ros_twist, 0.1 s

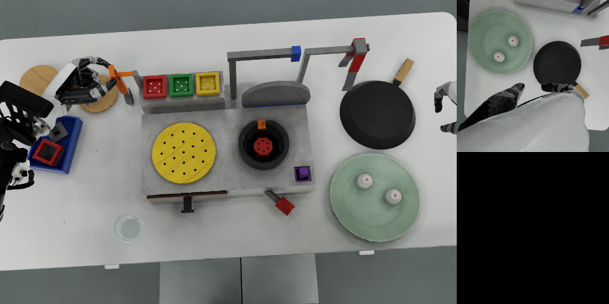R 393 -345 215, 6 18 -98, 98 15 9, 23, tips -1 126 192, 0 169 211, -15 120 159, -37 126 154, -58 132 150. L 550 224 145, 21 -98 1, 97 21 -12, 25, tips 6 106 200, 7 166 213, 18 115 159, 40 119 155, 62 123 151. Camera 150 -4 866, 30 1 -95, -5 -100 -3

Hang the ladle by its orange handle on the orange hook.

right_twist: {linear: {x: 0.000, y: 0.000, z: 0.000}, angular: {x: 0.00, y: 0.00, z: 0.00}}
right_gripper: {position: 0.026}
right_thumb: {thumb_x: 0.000, thumb_y: 0.000, thumb_z: 0.000}
right_index: {index_x: 0.000, index_y: 0.000, index_z: 0.000}
right_middle: {middle_x: 0.000, middle_y: 0.000, middle_z: 0.000}
right_ring: {ring_x: 0.000, ring_y: 0.000, ring_z: 0.000}
right_little: {little_x: 0.000, little_y: 0.000, little_z: 0.000}
left_twist: {linear: {x: -0.003, y: -0.019, z: -0.015}, angular: {x: -0.02, y: 0.01, z: 0.02}}
left_gripper: {position: 0.000}
left_thumb: {thumb_x: 0.000, thumb_y: 0.000, thumb_z: 0.000}
left_index: {index_x: 0.000, index_y: 0.000, index_z: 0.000}
left_middle: {middle_x: 0.000, middle_y: 0.000, middle_z: 0.000}
left_ring: {ring_x: 0.000, ring_y: 0.000, ring_z: 0.000}
left_little: {little_x: 0.000, little_y: 0.000, little_z: 0.000}
